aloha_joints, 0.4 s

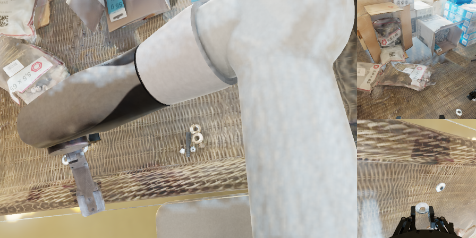R joints 93 0 -111 -95 -12 -1 44, 297 188 51, 11 43 -90, -25 89 39, 22. L joints 78 36 -83 -125 -56 30 -51, 261 436 222, 75 -32 -58, -40 -92 0, 69. Camera 113 -215 711, 29 25 -92, -7 -96 -28
[1.363, 0.622, -1.449, -2.185, -0.970, 0.528, -0.885, 1.00, 1.630, -0.002, -1.935, -1.660, -0.215, -0.017, 0.776, 0.32]

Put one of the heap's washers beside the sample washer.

[1.363, 0.622, -1.449, -2.185, -0.970, 0.528, -0.885, 1.00, 1.506, -0.079, -1.843, -1.572, -0.007, 0.317, 0.870, 0.25]
